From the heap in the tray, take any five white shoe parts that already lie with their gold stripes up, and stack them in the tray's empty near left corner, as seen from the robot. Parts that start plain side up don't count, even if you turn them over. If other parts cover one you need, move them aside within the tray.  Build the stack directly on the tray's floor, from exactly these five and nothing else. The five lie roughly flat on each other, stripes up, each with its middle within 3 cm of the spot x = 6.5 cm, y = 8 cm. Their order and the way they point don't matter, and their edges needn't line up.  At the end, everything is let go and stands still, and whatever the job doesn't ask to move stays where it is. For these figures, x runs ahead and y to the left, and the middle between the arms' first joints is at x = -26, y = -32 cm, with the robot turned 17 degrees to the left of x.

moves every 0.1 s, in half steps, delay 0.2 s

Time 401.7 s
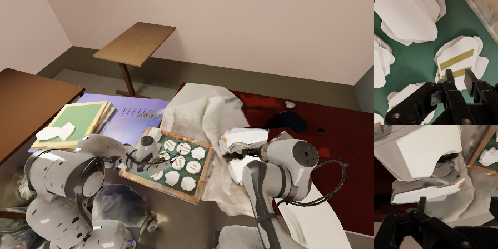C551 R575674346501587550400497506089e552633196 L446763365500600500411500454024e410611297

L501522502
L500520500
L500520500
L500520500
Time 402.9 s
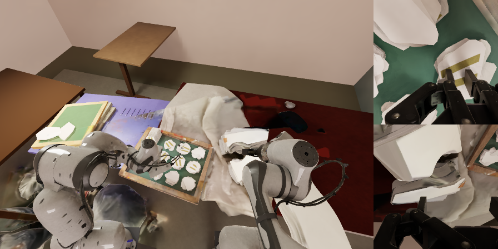C551 R575674346501587550400497506089e552633196 L446770364500600500411500454024e410614303

L499496498
L499494498
L499494498
L500494494500500500540
L500494492500502500540
L501496487500502500540
L502498485500502500538
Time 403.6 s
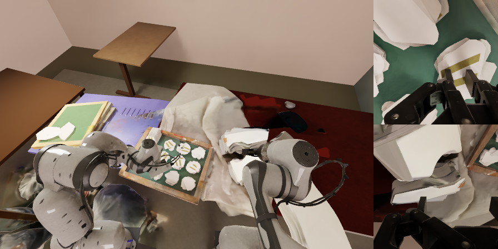C551 R575674346501587550400497506089e552633196 L446769365500600500411500454030e410614303

L502504485500502500530
L502510485500500500521
L500512485500500500512
L499510488
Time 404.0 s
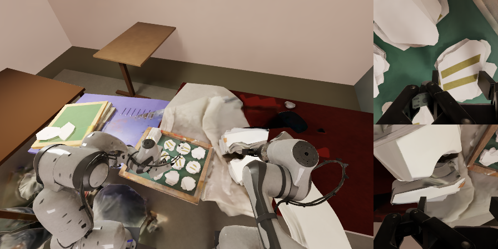C551 R575674346501587550400497506089e552633196 L446770364500600500411500454065e411615303

L495506491
L494504491
L494500493
L496500493
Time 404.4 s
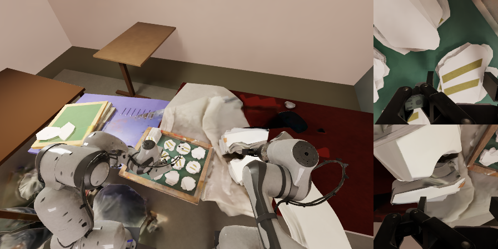C551 R575674346501587550400497506089e552633196 L447771364501600500411500454073e411615304

L496498495
L497496497
L498496499
L498494499
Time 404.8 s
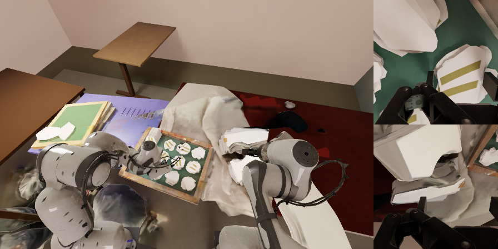C551 R575674346501587550400497506089e552633196 L446772363500600500411500454073e411615304

L498494499
L498494499
L498496499
hold
hold
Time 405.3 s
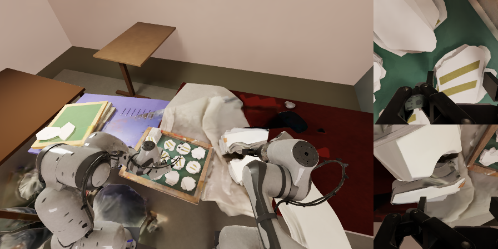C551 R575674346501587550400497506089e552633196 L446771363500600500411500454073e412615304

hold
hold
hold
L501502502
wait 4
L502504501
L502504501
L502504501
L502504501
L502504501
L504504501
L504504501
L504504501
L503504503
L503502503
L501500504
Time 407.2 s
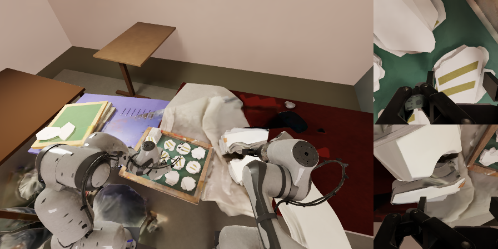C551 R575674346501587550400497506089e552633196 L446771362500600500411500454073e412615304

hold
hold
hold
hold
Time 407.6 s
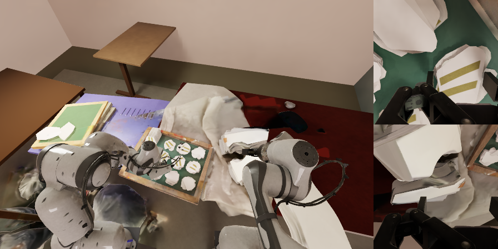C551 R575674346501587550400497506089e552633196 L446771363500600500411500454073e412615304

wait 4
L500498500500502500478
L500498500500502500478
L500498500500502500481
L500498500500502500490
L499498498498502501492
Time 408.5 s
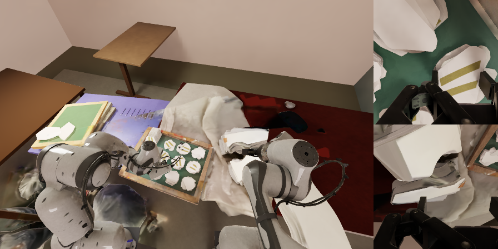C551 R575674346501587550400497506089e552633196 L446771363500600500411500454060e412615304

L499498498498502501492
L499488496498502501478
L498478494498502501478
L486456495498500501467
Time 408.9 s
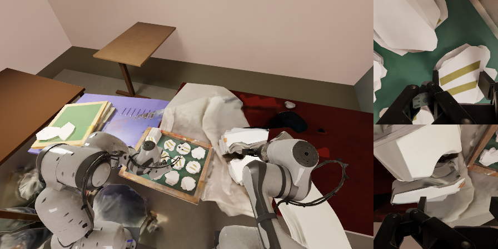C551 R575674346501587550400497506089e552633196 L446771363500600500411500454060e412615304

L472434495498500501467
L439438506499500502467
L412448513
L394466514
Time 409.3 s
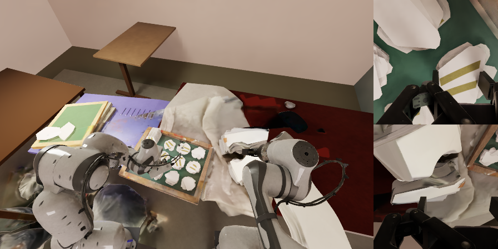C551 R575674346501587550400497506089e552633196 L446768364502600500412501453060e411613301

L416480504
L416494504499500502490
L415500507
L412504511498498501490
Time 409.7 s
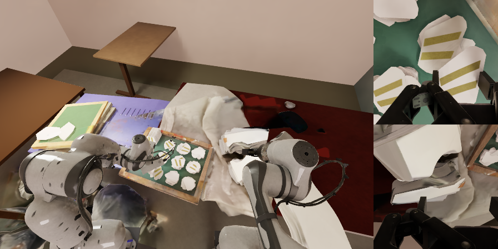C551 R575674346501587550400497506089e552633196 L435763368501600501412501453060e408611297

L412510513
L422516511
L437522511
L453522511
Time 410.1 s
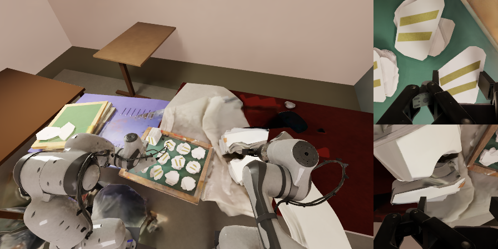C551 R575674346501587550400497506089e552633196 L423763370500600500412500452060e405611297

L470526510
L478528510
L484530509
L484530509
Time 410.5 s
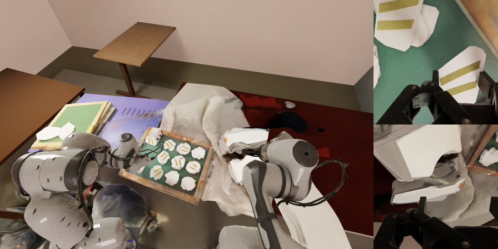C551 R575674346501587550400497506089e552633196 L417766371500600499413500451060e403612299

L484528509
L488526509
L490526509
L492522508
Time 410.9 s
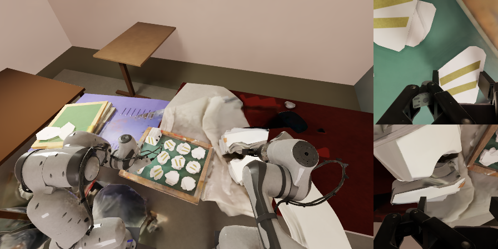C551 R575674346501587550400497506089e552633196 L416769371501600499413500452060e402614302

L494518508
L496512507
L496508507
L495506505
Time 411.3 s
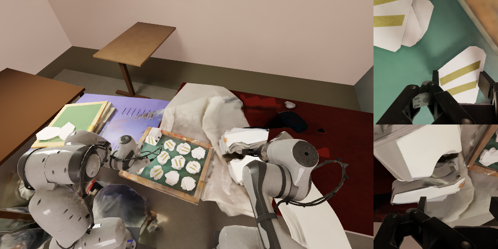C551 R575674346501587550400497506089e552633196 L415771371501600499412500452060e402615304

L495504505
L497504505
L499504502
hold
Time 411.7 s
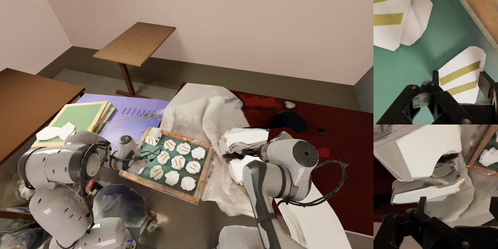C551 R575674346501587550400497506089e552633196 L414772372501600500412501453060e401615305

hold
hold
hold
L501504504
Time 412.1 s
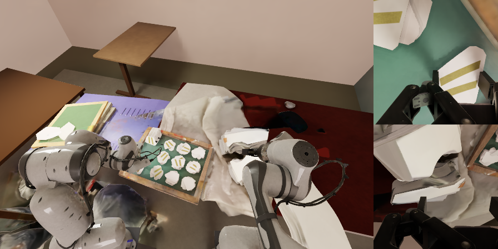C551 R575674346501587550400497506089e552633196 L414772372501600500412501453060e401615306

L502508506
L502514508
L503518510
L502520508
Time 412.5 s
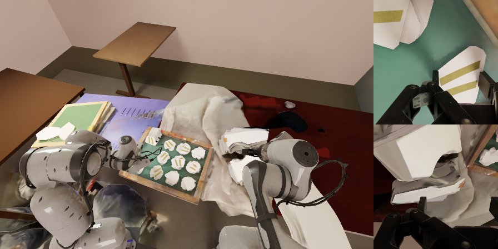C551 R575674346501587550400497506089e552633196 L414772373501600500412501452060e401616306

L500500500
hold
L499498498
hold
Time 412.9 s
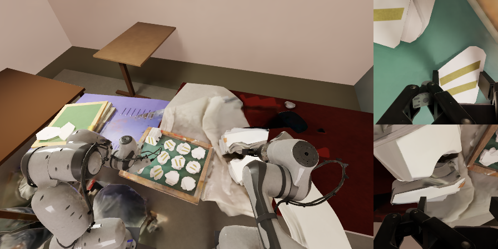C551 R575674346501587550400497506089e552633196 L415773373500600500412500452060e401616307

L499498498500500500514
L499498498500500500514
L499494498500500500514
L499492498500500500509
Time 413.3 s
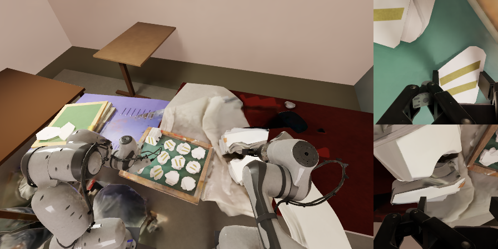C551 R575674346501587550400497506089e552633196 L415773373500600500412500452062e401616307

L499482496
L498472494
L505448495
L510426491
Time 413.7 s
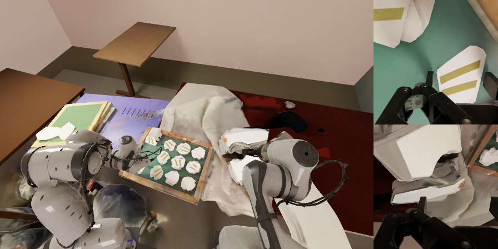C551 R575674346501587550400497506089e552633196 L414773373500600500412500452074e402616306

L535426499
L553432506
L563446512
L578464518494500500500
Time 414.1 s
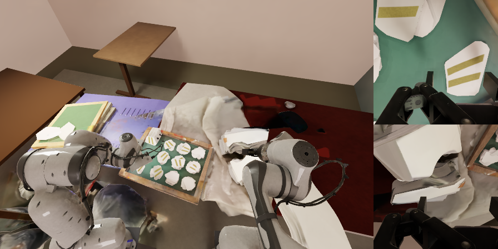C551 R575674346501587550400497506089e552633196 L418766376501600502413502451074e403614303

L587478522494496500500
L590486525494496500500
L593494529492496500500
L593500531492496500500
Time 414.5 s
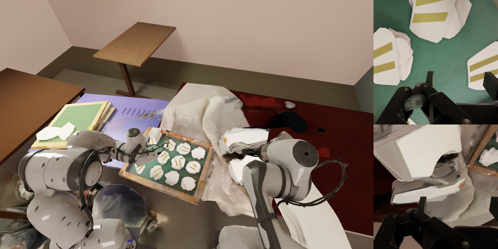C551 R575674346501587550400497506089e552633196 L428761380500600503412502452074e406613301

L589504530492498500500
L562504523492498502500
L553506519494498502500
L544506517494498502500
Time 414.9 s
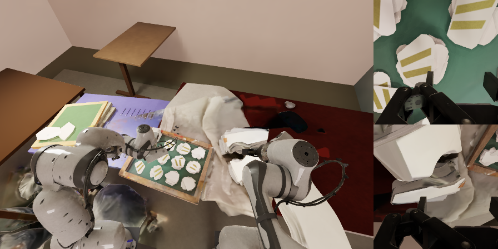C551 R575674346501587550400497506089e552633196 L442760384501600503413502451074e409615304

L542504516494498502500
L539504512495500504500
L534502510495500504500
L527502507495500504500
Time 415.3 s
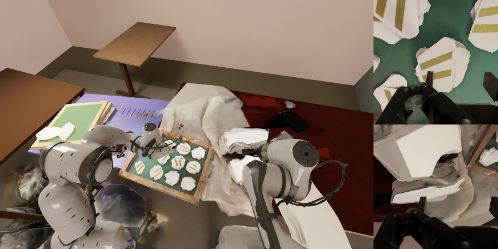C551 R575674346501587550400497506089e552633196 L449761387502600502413503450074e411617308

L520504505495500504500
L516504504495500504500
L514506505495500504500
L514506505495500504500
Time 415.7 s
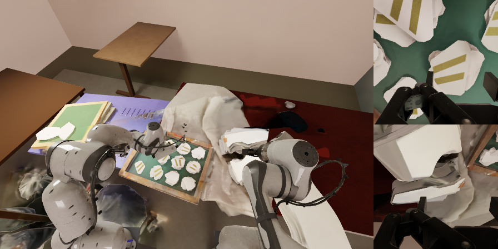C551 R575674346501587550400497506089e552633196 L454761389502600502413503450074e413619310

L511506503495500504500
L506504500495500504500
L501502498495500504500
L497500497495500504500
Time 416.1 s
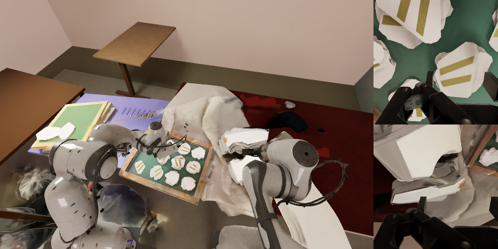C551 R575674346501587550400497506089e552633196 L456763390502600502413503450074e414620312

L497498497495500504500
L495496497495500504500
L495496497495500504500
L498496499
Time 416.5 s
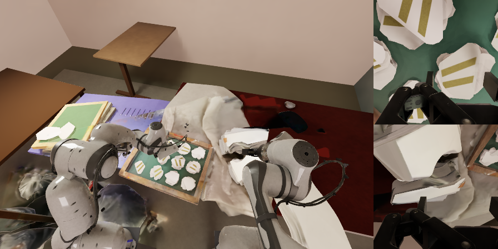C551 R575674346501587550400497506089e552633196 L456763390502600501413502450074e414620312

hold
hold
hold
hold
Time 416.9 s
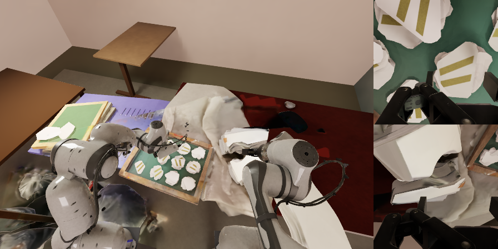C551 R575674346501587550400497506089e552633196 L456763390500600500413500450074e414621312

hold
L502506499
L502512501500502500500
L503514503
L504518507
L505520509
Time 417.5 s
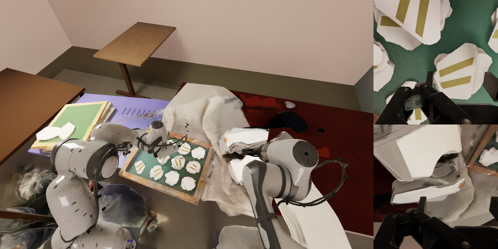C551 R575674346501587550400497506089e552633196 L456763390500600499413500450074e414621313

L503520512
L501520512
L501518510
L499518511
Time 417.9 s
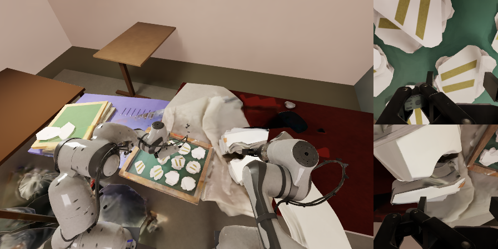C551 R575674346501587550400497506089e552633196 L457766390500600498413499451074e414622315

L500518508
L501518510
L501518510506502498500
L501518512508502498500
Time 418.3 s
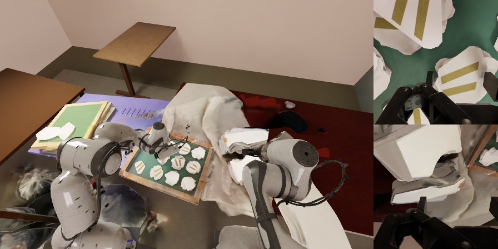C551 R575674346501587550400497506089e552633196 L456768390499600497413498451074e415624316

L501518512508500498500
L501520510506500498500
L501524510505500496500
L500500500500500500500
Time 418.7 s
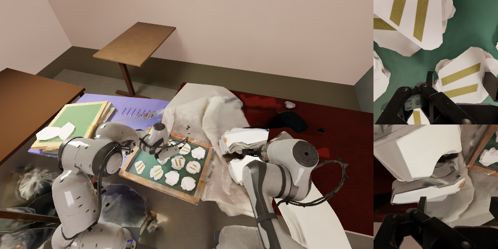C551 R575674346501587550400497506089e552633196 L456769390499600497412498452074e415624317

hold
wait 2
L497498497504500499478
L494496493505498496478
L494496493505498496480
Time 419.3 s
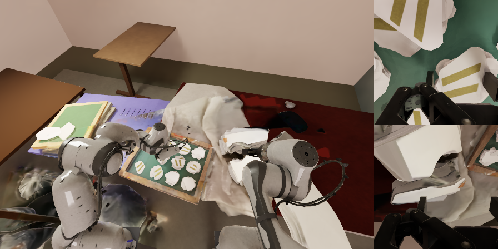C551 R575674346501587550400497506089e552633196 L457769390499600497412498452073e415624317

L489502489503498497489
L489504489503498497491
L489504489503498497491
L489504489503498497491
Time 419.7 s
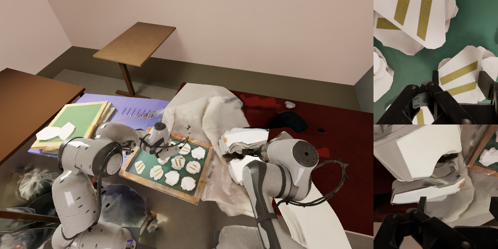C551 R575674346501587550400497506089e552633196 L457768390499600498412498452060e415624316

L489504489
L489504489
L489504489
L489504489
L488494487
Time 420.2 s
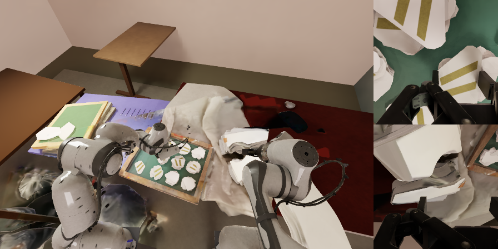C551 R575674346501587550400497506089e552633196 L457768390499600499412499452060e415624316

L488482487
L473462478501502498490
L464440473501508498490
L437440465501520498490
L418446458501530498490
L404458451499536498490
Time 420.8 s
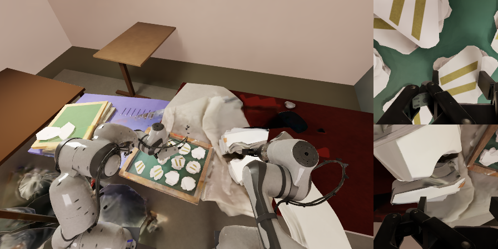C551 R575674346501587550400497506089e552633196 L455766389499600500412499453060e414622314

L399472449499538498490
L401482450499540498490
L406486451501542498490
L436488463503532497490
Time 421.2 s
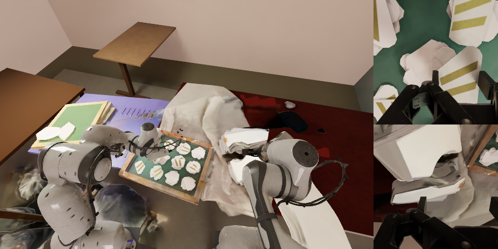C551 R575674346501587550400497506089e552633196 L441762385499600498406498466060e410617307

L439494465505532495490
L437498465505534495490
L428502464505538495490
L426508464505536496490
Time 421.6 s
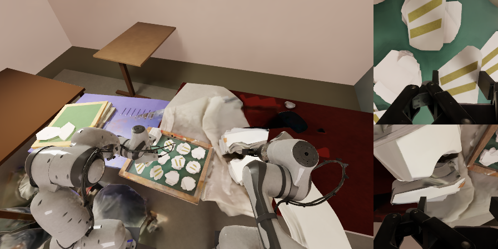C551 R575674346501587550400497506089e552633196 L429762380498600498402498482060e406614303

L433512468505532496490
L447512473505528496490
L459508480503524497490
L472512487504520499490
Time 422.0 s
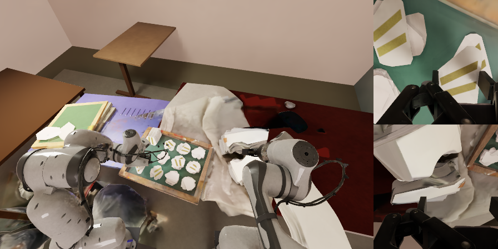C551 R575674346501587550400497506089e552633196 L419765375499600498400499496060e403613302

L481514493506516498490
L487518497506512498490
L489520499504510499490
L489524499504510499490
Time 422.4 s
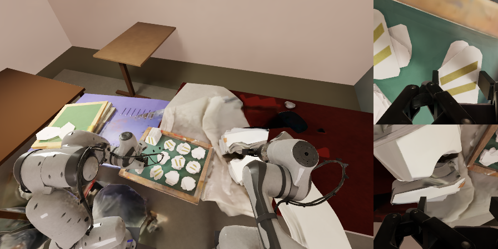C551 R575674346501587550400497506089e552633196 L415767373499600498400499503060e402613302

L492524502504510499490
L494524502504508499490
L499520502503506497490
L501514504504506499490
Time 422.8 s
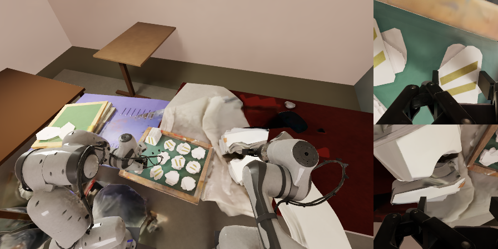C551 R575674346501587550400497506089e552633196 L414770372499600498400499505060e401614304

L502508506504506499490
L500504506504506499490
L500502508504504499490
L500502508504504499490
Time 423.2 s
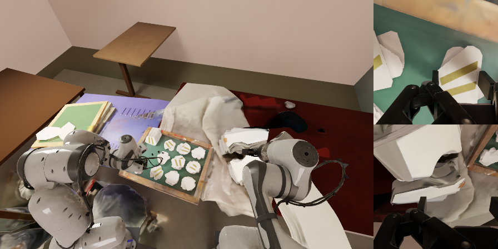C551 R575674346501587550400497506089e552633196 L414772371499600498400500506060e400615305

L500502506
hold
hold
hold
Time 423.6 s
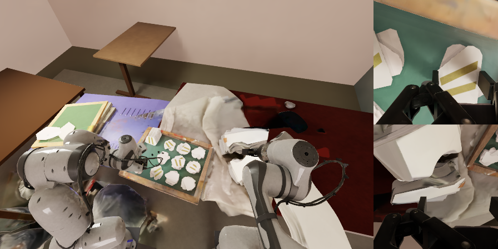C551 R575674346501587550400497506089e552633196 L414772372500600499400500507060e400615305

L499500498500500500517
L499498498500500500517
L499496498500500500517
L499494498500500500509
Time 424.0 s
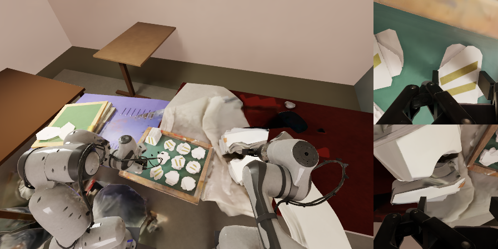C551 R575674346501587550400497506089e552633196 L414772373500600499400500508064e400616306

L501482498
L501472496
L509448495
L517424495
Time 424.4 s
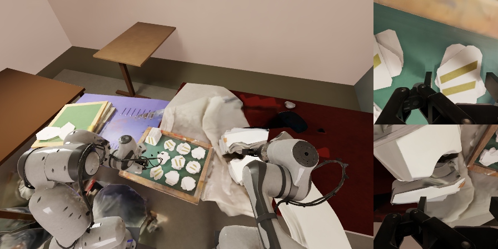C551 R575674346501587550400497506089e552633196 L414772373500600500400500509077e400615305

L544424501498504501500
L561432504496512501500
L575444511496516501500
L560464507494512502500
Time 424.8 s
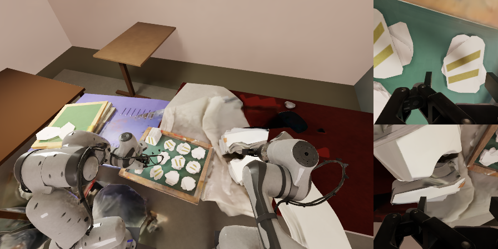C551 R575674346501587550400497506089e552633196 L418765375501600502401500510077e402613301

L564474514494512502500
L569480519494512500500
L582482527494514500500
L568488521492510500500
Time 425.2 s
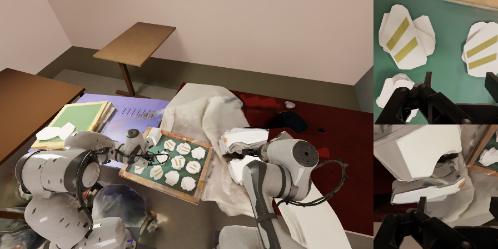C551 R575674346501587550400497506089e552633196 L427760377500600503402500519077e405612299

L573492524492512502500
L576496527492514502500
L586496533492514502500
L571498524492510502500
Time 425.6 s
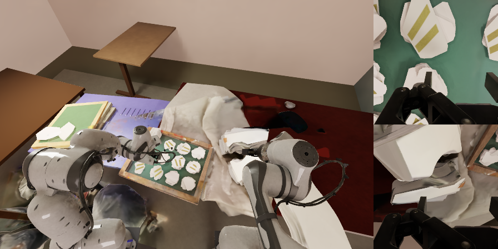C551 R575674346501587550400497506089e552633196 L438758381501600503404500527077e407613301

L573498526492510502500
L576500527494510502500
L587498532495512504500
L571498524495508504500
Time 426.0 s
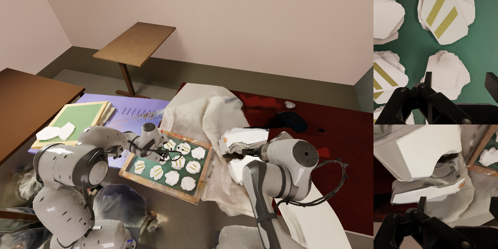C551 R575674346501587550400497506089e552633196 L449758385501600502407500536077e410616305

L575498525493508504500
L578500529492508502500
L586498533495510504500
L569498527495508504500
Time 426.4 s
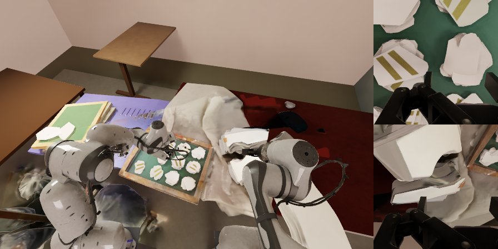C551 R575674346501587550400497506089e552633196 L460758389501600502410500543077e412619310

L574498528495508504500
L579498530495510504500
L586496535495512504500
L572496528494508502500
